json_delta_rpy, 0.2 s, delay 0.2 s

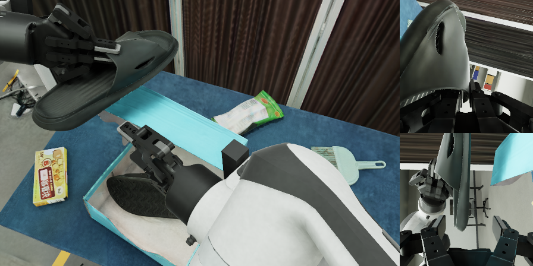R 314 196 395, 31 94 -15, -5 -14 -99, 60. L 422 302 444, 41 -89 -21, 31 -8 95, 8. Camera 109 -9 859, 48 23 -84, 43 -90 0

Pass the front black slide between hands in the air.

{"right": {"position": {"x": 1.9, "y": 3.6, "z": 4.5}, "rotation": {"roll": 0.4, "pitch": -0.2, "yaw": -0.2}}, "left": {"grip": 0.00}}
